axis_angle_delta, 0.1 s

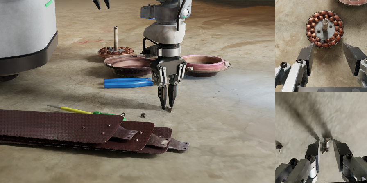R 374 -435 13, 0 0 -100, 86 51 0, 22. L 217 157 196, 30 -30 -90, -70 -71 0, 45. Camera 228 -1454 363, 7 95 -29, 100 -7 0

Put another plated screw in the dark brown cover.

right position: 0.2 0.1 -0.1; rotation: 0.01 -1.00 -0.01 0.4; gripper: 1.4
left position: 0.0 0.0 0.0; rotation: 0.60 0.35 0.72 0.1; gripper: 4.6
